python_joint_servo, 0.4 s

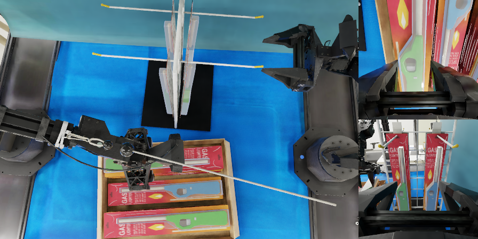R joints -75 -24 54 99 75 -121, 194 -208 310, 4 100 0, 100 -4 0, 70. L joints -8 7 18 1 59 -16, -50 78 124, 1 -12 -99, -99 -13 1, 51. Camera -141 -16 916, 27 1 -96, 6 -100 1
right.servo_j([-1.317, -0.417, 0.939, 1.722, 1.312, -2.107])
right.gripper.move(0.070)
left.servo_j([-0.141, 0.120, 0.312, 0.026, 1.023, -0.276])
left.gripper.move(0.051)

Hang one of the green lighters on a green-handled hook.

left.servo_j([-0.140, 0.126, 0.334, 0.025, 1.015, -0.270])
left.gripper.move(0.050)
